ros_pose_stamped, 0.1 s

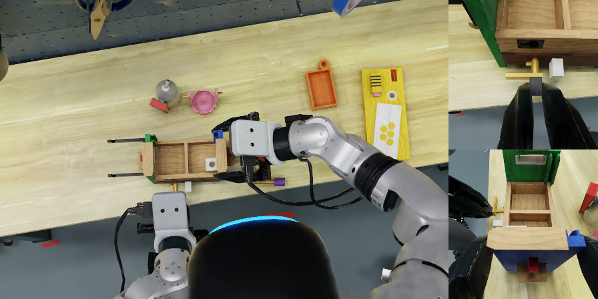R 255 23 92, 5 86 -51, 100 -6 0, 66. L 191 101 37, 71 -3 -70, -3 -100 0, 9. Camera 103 32 1029, 17 -2 -99, -11 -99 0
right_pose: {position: {x: 0.2549, y: 0.0232, z: 0.0924}, orientation: {x: -0.631, y: -0.596, z: -0.361, w: 0.341}}
right_gripper: {position: 0.0660}
left_pose: {position: {x: 0.1911, y: 0.1008, z: 0.0366}, orientation: {x: 0.922, y: -0.015, z: 0.388, w: 0.007}}
left_gripper: {position: 0.0095}

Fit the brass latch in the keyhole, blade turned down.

right_pose: {position: {x: 0.2485, y: 0.0051, z: 0.0695}, orientation: {x: -0.661, y: -0.591, z: -0.325, w: 0.327}}
right_gripper: {position: 0.0255}
left_pose: {position: {x: 0.1966, y: 0.1014, z: 0.0359}, orientation: {x: 0.922, y: -0.016, z: 0.387, w: 0.007}}
left_gripper: {position: 0.0000}
